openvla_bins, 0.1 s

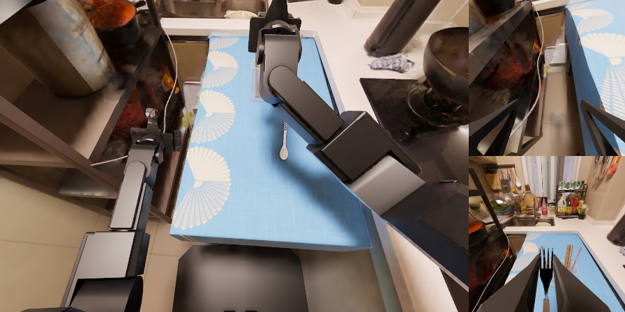R 84 -319 448, 3 -78 63, 100 4 0, 21. L -247 -80 640, -9 -47 88, 99 6 13, 99. Base. Camera 540, 0 -50 -86

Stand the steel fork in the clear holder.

131 111 122 141 129 127 0 128 128 128 128 128 128 253 128 128 128
